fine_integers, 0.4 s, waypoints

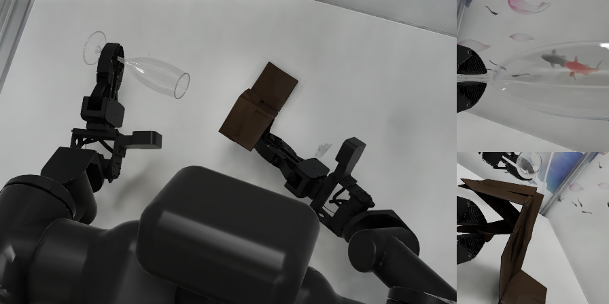R 311 -5 105, 46 84 -30, 46 -51 -72, 9. L 393 330 173, 99 14 1, 4 -23 -97, 8. Camera 59 -5 1301, 17 5 -98, 27 -96 0
31100,-461,10546,-19528,-2083,-8208,930,39283,32955,17349,-14211,9635,-12889,783

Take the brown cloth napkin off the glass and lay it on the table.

32008,-2753,6956,-20558,2122,-8813,0,39473,31626,14945,-17990,8188,-15830,57
